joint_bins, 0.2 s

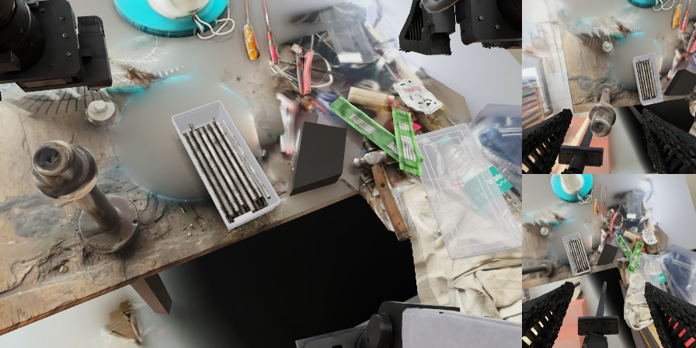R joints -15 77 99 -84 -5 -12, 276 -284 425, 48 -2 -88, -3 -100 1, 94. L joints -24 90 96 -78 -9 -26, 319 123 351, 34 3 -94, 6 -100 -1, 94. Camera 27 -1 663, 44 -21 -87, -21 -97 13

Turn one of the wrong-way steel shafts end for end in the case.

128 128 128 128 128 128 255 121 137 131 130 127 118 255
